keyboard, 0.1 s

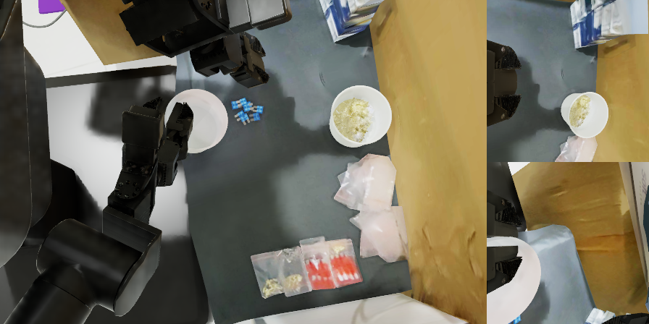R -123 844 238, 13 61 78, 98 4 -19, 11. L 24 770 285, 46 88 7, 15 0 -99, 0. Camera 946, 0 99 17, 100 0 0

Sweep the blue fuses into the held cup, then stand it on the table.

R> a17 f7 w7 q2 j2 x11 L> d2 f5
